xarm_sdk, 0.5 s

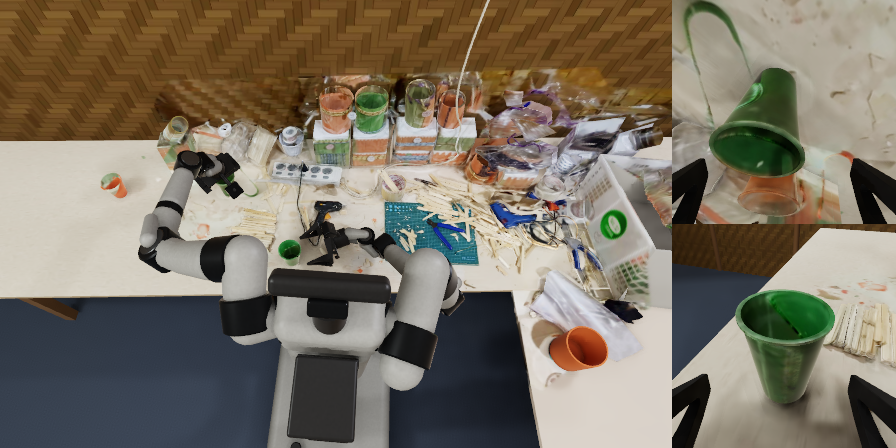R 316 100 58, -34 93 -17, 94 34 1, 90. L 529 402 114, 27 14 -95, -72 68 -11, 89. Camera -199 -22 1207, 47 3 -88, 6 -100 0
right.set_servo_cartesian([315.7, 99.6, 58.5, 175.1, -80.0, 115.0])
right.set_gripper_position(846)
left.set_servo_cartesian([529.4, 402.1, 114.0, -173.7, 16.7, -131.7])
left.set_gripper_position(837)

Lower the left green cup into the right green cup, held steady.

right.set_servo_cartesian([315.6, 101.6, 57.5, 177.7, -79.9, 111.8])
right.set_gripper_position(850)
left.set_servo_cartesian([536.3, 398.4, 116.7, -172.5, 16.5, -131.7])
left.set_gripper_position(845)
